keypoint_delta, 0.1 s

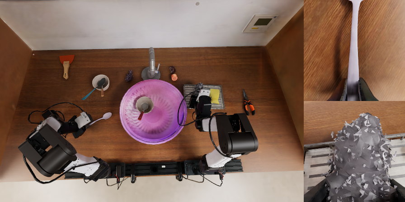R 279 870 370, 12 53 84, 99 1 -15, 56. L -344 896 194, 38 88 27, 56 1 -83, 12. Camera 915, 1 93 36, 100 -1 0

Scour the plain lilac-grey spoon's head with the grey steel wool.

R501510491471508500533507488 L497499500513502476480501523
